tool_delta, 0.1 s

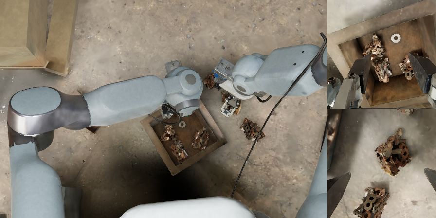R 219 1358 322, 0 100 0, 57 0 82, 96. L 40 1318 271, -2 100 -2, 97 3 24, 50. Camera 1450, 0 98 21, 100 0 0

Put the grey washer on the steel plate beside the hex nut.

R501500500500500499501 L494509508499500495505
